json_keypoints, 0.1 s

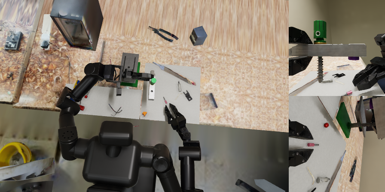R 333 -262 34, 80 46 -38, 50 -87 0, 22. L 454 -130 199, 7 -99 -13, 6 14 -99, 26. Camera -20 -146 1445, 28 3 -96, 13 -99 0
{"right": {"points": [237.1, -317.3, 79.0, 323.0, -243.5, 33.9, 344.0, -280.1, 33.8]}, "left": {"points": [446.0, -11.3, 215.0, 455.5, -126.9, 176.3, 452.7, -133.2, 221.8]}}

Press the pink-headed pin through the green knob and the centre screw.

{"right": {"points": [243.4, -314.1, 77.6, 329.3, -240.3, 32.7, 350.3, -276.6, 32.7]}, "left": {"points": [445.9, -11.4, 215.1, 454.7, -128.6, 189.2, 453.5, -131.4, 209.0]}}
